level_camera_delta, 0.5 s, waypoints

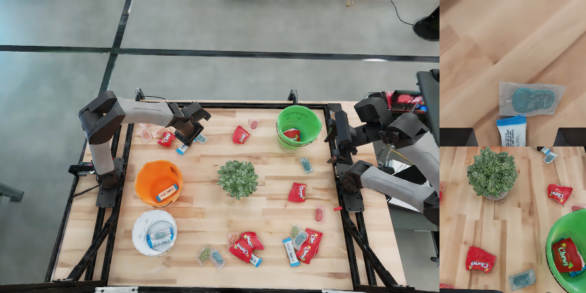R 361 837 363, -67 74 3, 4 -1 100, 74. L -146 1032 482, 16 97 19, 76 0 -65, 23. Camera 1045, -1 91 41, 100 1 0

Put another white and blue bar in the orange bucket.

R500500500500500500499 L512453506508499487495
